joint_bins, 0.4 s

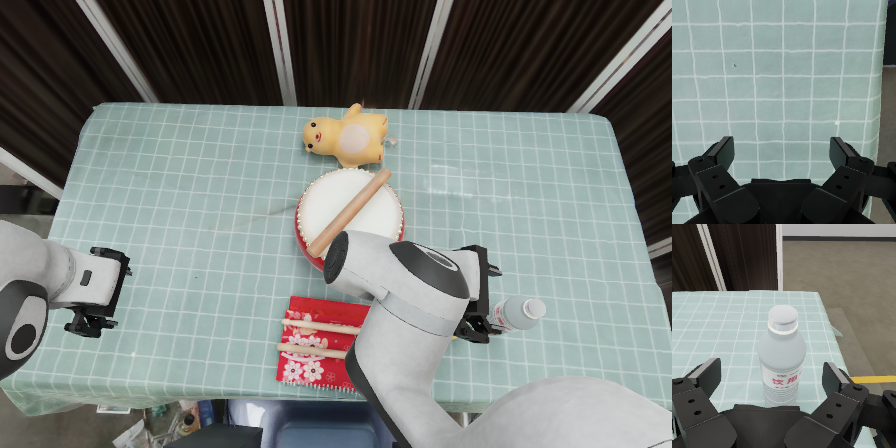R joints 39 -4 -13 -146 -51 103 103, 376 -265 210, 0 -83 -55, -100 1 -2, 85. L joints -21 -24 51 -160 30 141 49, 330 402 153, 0 0 -100, -100 0 0, 84. Camera 248 -5 844, 35 3 -93, 9 -100 0

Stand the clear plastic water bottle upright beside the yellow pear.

127 127 129 127 128 129 127 254 128 128 128 128 128 128 128 255
